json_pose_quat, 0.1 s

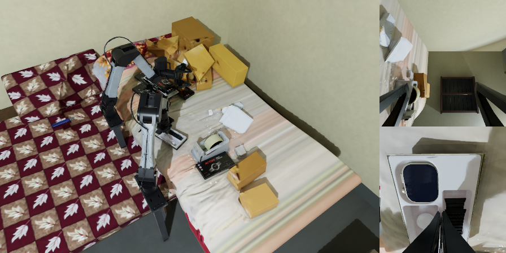R 248 40 50, 5 -2 -100, 94 33 4, 4. L 492 176 265, 67 -74 -2, 2 -1 100, 98. Camera -81 -777 1150, 33 55 -77, 86 -52 0
{"right": {"position": [0.248, 0.040, 0.050], "rotation": [0.027, 0.577, 0.816, 0.005], "gripper": 0.004}, "left": {"position": [0.492, 0.176, 0.265], "rotation": [0.655, 0.665, 0.259, 0.248], "gripper": 0.098}}

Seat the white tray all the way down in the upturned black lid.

{"right": {"position": [0.243, 0.038, 0.046], "rotation": [0.014, 0.574, 0.819, -0.004], "gripper": 0.000}, "left": {"position": [0.492, 0.176, 0.266], "rotation": [0.655, 0.666, 0.258, 0.249]}}
